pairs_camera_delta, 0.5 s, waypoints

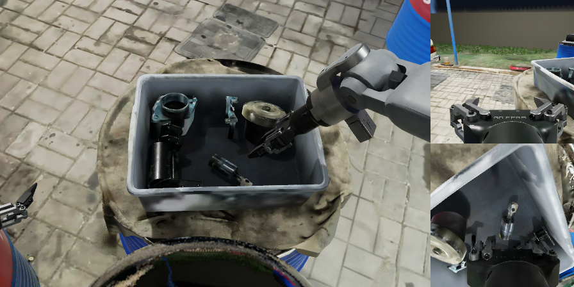R 89 13 909, -59 42 69, -45 54 -71, 45. L -382 62 795, 22 -59 78, 97 22 -11, 102. Camera 848, 5 -58 -81

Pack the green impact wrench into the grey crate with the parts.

R: position x=-57 y=+43 z=+64 rotation rx=+0.1 ry=-0.1 rz=+0.0 grip=-1
